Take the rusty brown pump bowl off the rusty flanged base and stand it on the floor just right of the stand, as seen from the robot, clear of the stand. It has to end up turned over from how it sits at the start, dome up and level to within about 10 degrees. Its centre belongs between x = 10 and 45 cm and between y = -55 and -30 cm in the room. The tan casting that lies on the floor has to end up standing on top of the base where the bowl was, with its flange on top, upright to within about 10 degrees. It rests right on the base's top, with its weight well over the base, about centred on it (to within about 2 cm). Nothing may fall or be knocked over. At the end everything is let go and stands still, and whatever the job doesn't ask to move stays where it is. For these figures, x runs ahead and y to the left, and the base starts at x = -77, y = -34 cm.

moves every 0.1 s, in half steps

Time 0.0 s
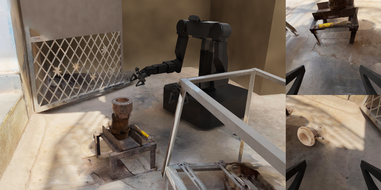C520 R479665781425555463447485584099e575640849 L553667666435556448446515583099e655640724

R503496502498498496500 L504490505506500494500
R503490511494496494500 L508482510511498490500
R507482516489494491494 L507460511512498489492
R506476528490494489494 L505448515515500483492
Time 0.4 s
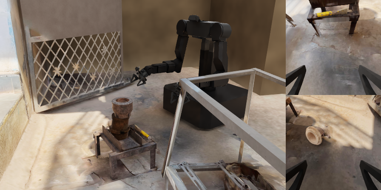C520 R482665779432558455442496582095e575640850 L557667669445570454446513583093e654640724

R506476539490494489491 L501434513517500485489
R509476539487492487495 L504426509517498485493
R512476538488490485492 L506430509516500482489
R511476540488490485495 L505432510516500482493
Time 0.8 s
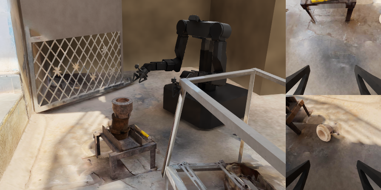C520 R486661782445561443436514576084e575638856 L559657674460585467448509585079e649637718

R509474539488492485491 L507434507516498482490
R510476537488492485494 L508436510518498483494
R511476535488492485492 L508436510518498483490
R512478538488492485495 L522438495505506470493e515254198
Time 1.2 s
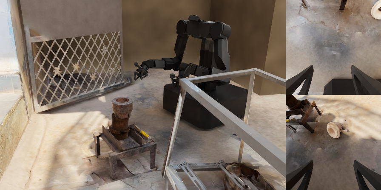C520 R490657785459560431434532567073e574637861 L560647678471594484445498583066e647622694

R513478536488490485491 L526440504506504464489e462252274
R511480535489492484494 L518444523512502462493e428286358
R507484535490494486492 L493450541511500471489e409344426
R508488533491494487495 L471452543506498483493
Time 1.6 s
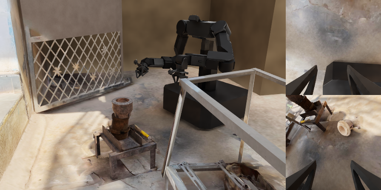C520 R494651787473556421433548557061e574635865 L562635682493600493441502581052e635585665

R506494532495494490500 L470468552510498488500
R504496531495496490494 L459480557507498493500
R507496530494496487494 L450482556505494496500
R507496530494496487500 L443480556505492496500
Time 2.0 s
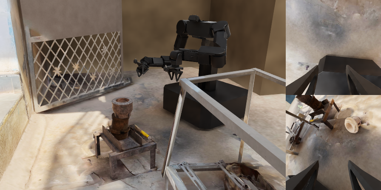C520 R497649789482552417434557550053e573634868 L556632691499600499437500578050e622577665

R506496532494496487495 L442484555502492497494e413470526
R506496532493494489495 L442488551500492500494
R505496529493496489500 L443490549500492500500
R504498531494496487494 L442494551500490500500
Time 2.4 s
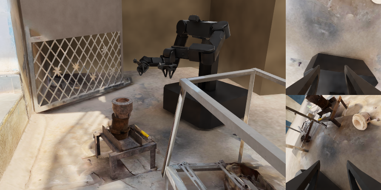C520 R500646792493546411438568539047e572632871 L545629703501600501431500572044e605573671

R508494529494494487494 L439490552499490502500e422476541
R504496531496496488500e488474542 L442490551499492502500e426474543
R505494529494496487495e487470546 L439484544496492502495
R514502530499492487495 L440490550498488499495
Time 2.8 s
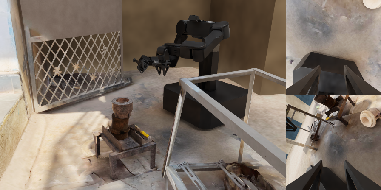C520 R502642795501539408443576531038e570629876 L534627712500600500425500566041e592570679

R513502520494494487500 L441514553500488500500
R509506515498496492500e492468528 L463508533
R500510514e487464532 L488492511
R508506521504494493494 L478520519501492498500e482514529
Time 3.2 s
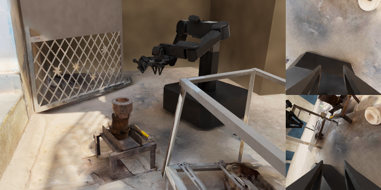C520 R503642797506535407444579527037e568626880 L528628718500600499424501565039e585571686

R507496516499498490494 L477514521501494498500e482506529
R501496510e495460516 L485498524
R500502512e491458518 L497466512
R506496520504498490500e492452521 L480494528503494499500e484506533
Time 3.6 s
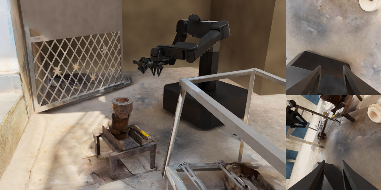C520 R504644797509532406448582523031e567624881 L525630719500600498421502562039e583573689

R504480519501498491500e494452517 L475480525e483494532
R500478514e493452515 L492482532507498497500e488486523
R499488509e495458508 L499472509e499472506
R496488510e495464508 L499464506e498466499
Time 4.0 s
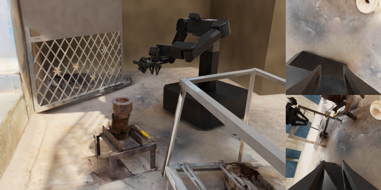C520 R505643798511531406449583522031e567620882 L523629723500600498421501561039e581573692

R500480514500498496500e493460512 L479488522503494499500e485490528
R499478513e490460513 L480486521e485488528
R495482511 L490482524
R496492510 L497474508
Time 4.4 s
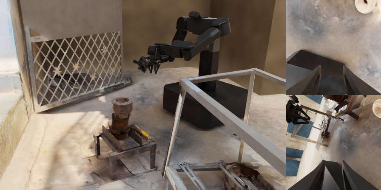C520 R506642799513530405451585520031e566616883 L520627725501600499419501559039e579571696

R498488511500500496500 L483490520502496501500
R499486509 L483488520
R497488505e489472510 L489488521
R500490507499498497500e486468510 L485494524501496498500
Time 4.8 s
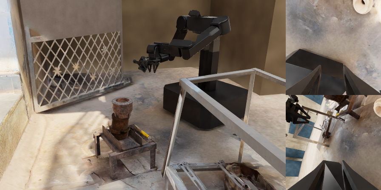C520 R507641799514528405452586518031e565613883 L518626726500600499418501557039e577570698

R500490512 L485490517
R496492514500500496500 L481490531503496499500
R495486508 L487486520
R497488508500498500500 L483490520502496501500
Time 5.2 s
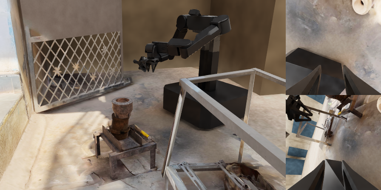C520 R508640800516526405455588516031e564611884 L515625729501600499417501555039e575569702

R497492508500498500500e485476512 L486494519
R495490508499500497494e483474513 L484490525502496501495
R495490511501496498494 L485494524502496501495
R492488509 L489496526504496498500
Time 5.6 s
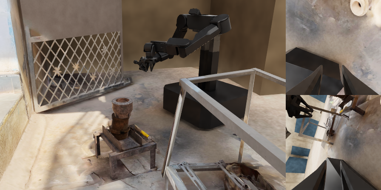C520 R509641800518524405457589514025e563609885 L513624731500600498415501553034e573569706

R490486505500500500500 L487494520
R491486506 L487496520
R491488506500498500500e482484514 L487498520503496499500
R493488507e480482516 L488496519
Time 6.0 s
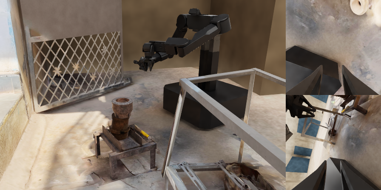C520 R510640800520522404459590512025e563608885 L511624733501600499415502552034e571568709

R490492508 L492496514
R488490504 L495496508
R489490503 L495496508
R489490503 L495496508
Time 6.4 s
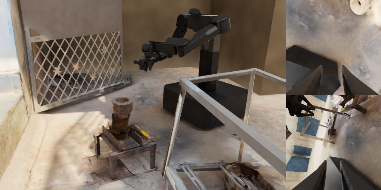C520 R510640801520523405459590513025e562607886 L511625734502600499414502551034e571568710

R489490503 L496496510
R491492504 L496496510
R493494503 L496496510
R497496501 L496494510
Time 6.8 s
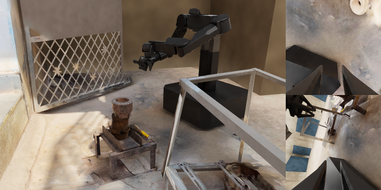C520 R508639801520523405458590513025e561606886 L511624734501600499414502551034e571568710

R497496501 L496494510
L496496510
R497496501 L496496510
R497496501 L496496510
L496494510
L496496510
L496496510
L496496510
L497496508
L497496508
L497496505 B505501502
L497496505 B510502503
L497496505 B515503505
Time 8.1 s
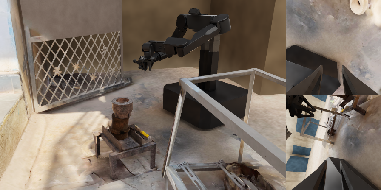C520 R508639801520524405458590513025e560606886 L510624734501600499414501551034e570568709

L497496505 B518503505
L498498503 B520504506
B520504506
B520504506
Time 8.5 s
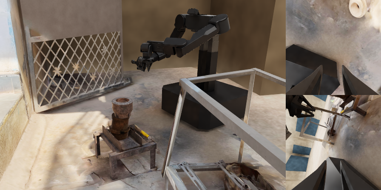C520 R504639796521524405458590513025e556606882 L507624730501600500413501550034e568568706

L499496502 B520504505
L499496502 B520504506
L501496503 B520505506
B520505506
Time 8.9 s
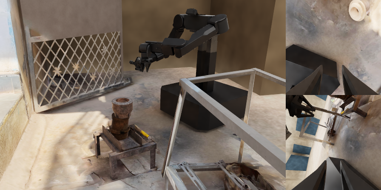C520 R501639791522524405458590512025e551606877 L504624725501600500413501549034e565568702

B520505506
B520504505
B520504505
B520504506
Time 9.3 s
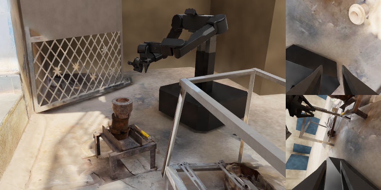C520 R498639787523524406457590512025e547606874 L502624721501600500412501548034e563568698

B520504506
B519504506
B519504506
B519505505
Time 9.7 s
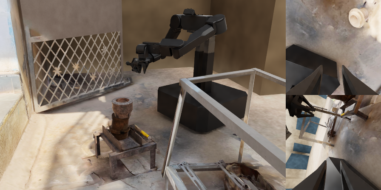C520 R494639781524524406457590511025e542606869 L499624715501600500412501547034e560568693

B520505505
B520505506
B520504506
B520504506
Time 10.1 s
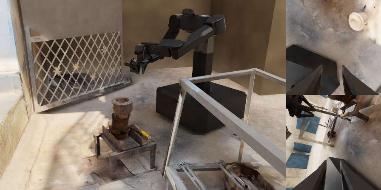C520 R491639776525524406457590511025e538606864 L497624710501600500411501546034e558568689

B520504506
B520504505
B520504505
B520504506
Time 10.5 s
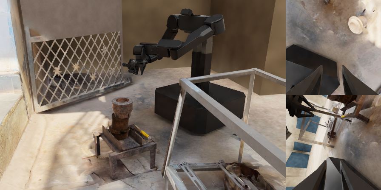C520 R487639771527524406457590510025e534606860 L494624705501600500411501545034e556568685

B520504506
B520504506
B520505506
B520505505
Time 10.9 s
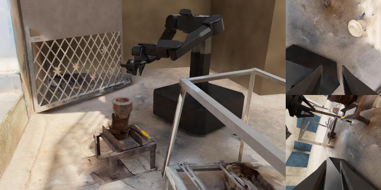C520 R484639766528524407457590510025e530606855 L492624700501600500410501544034e554568681

B520505506
B520504506
B520504506
B520504506
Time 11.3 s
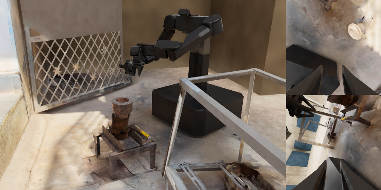C520 R481639761529524407457590509025e526606850 L489624695501600500410501543034e552568676

B520504505
B520504505
B520504505
B520504506
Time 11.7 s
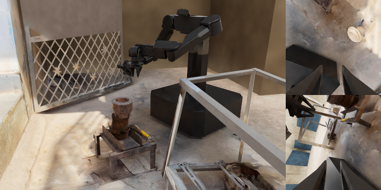C520 R478639756530524407457590509025e521606846 L487624690501600500409501542034e550568672

B520504506
B520505506
B520505506
B520505506
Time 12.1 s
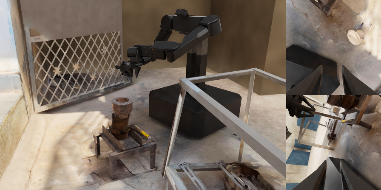C520 R475639751531524408457590508025e517606841 L485624685501600500409501540034e548568667

B520504506
B520504506
B520504506
B520504505
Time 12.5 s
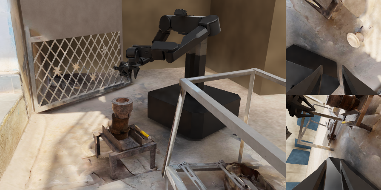C520 R472639745532524408456590508025e513606836 L483624680501600500408501539034e546568663

B520504505
B520504506
B520504506
B520504506
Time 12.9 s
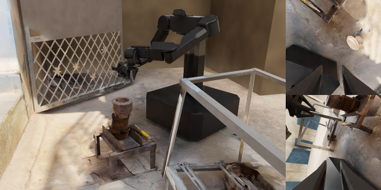C520 R469639740533524409456590507025e509606831 L481624674501600500408501538034e544568659

B520504506
B520504505
B520504505
B520504506
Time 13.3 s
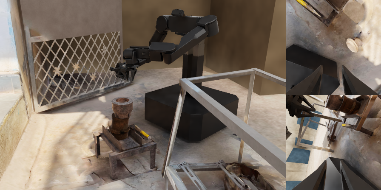C520 R466639735534524409456590507025e506606827 L479624669501600500407501537034e542568654

B520504506
B520505506
B520505506
B520505506
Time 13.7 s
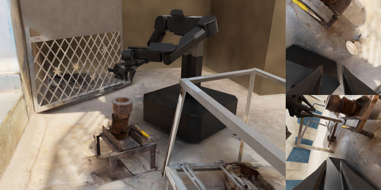C520 R464639729535524409456590506025e502606822 L477624664501600500407501536034e540568650

B520504506
B520504505
B520504505
B520504505
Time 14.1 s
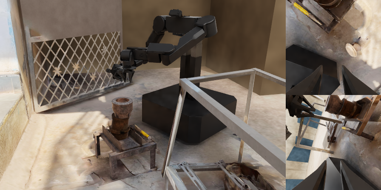C520 R461639724536524410456590506025e498606817 L475624659501600500406501535034e538568645

B520504506
B519504506
B519504506
B520504506
